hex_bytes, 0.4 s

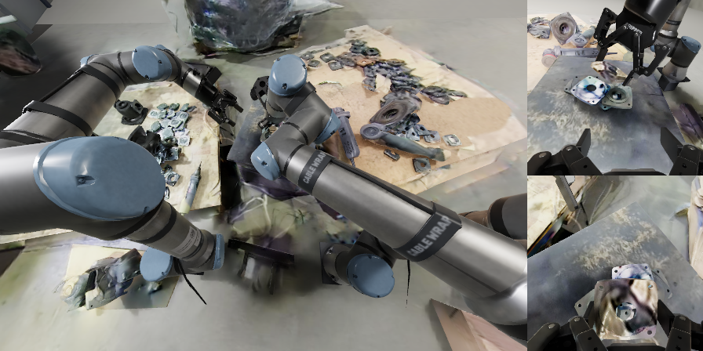R 22 485 432, -7 91 41, 80 -20 57, 76. L -118 474 453, 75 58 -30, -28 -13 -95, 88. Camera 567, -3 93 38, 100 3 0

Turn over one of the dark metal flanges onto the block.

85B83F7187E9B125ED63596F7DD8A16719A769A000
